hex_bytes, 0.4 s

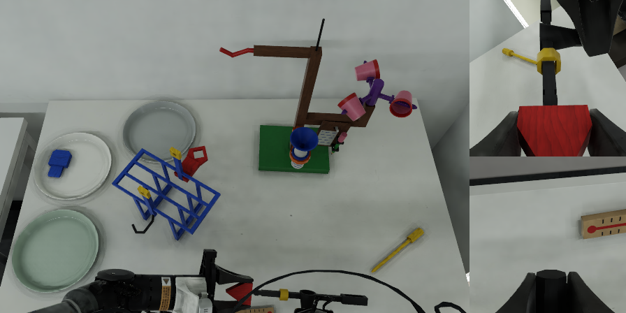R 125 797 118, -9 96 27, -99 -11 5, 16. L 14 766 162, 94 33 8, -10 50 -86, 37. Camera 912, 0 87 50, 100 0 0

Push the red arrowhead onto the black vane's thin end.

800800800800800800FD880D7FD82E800800800B3F
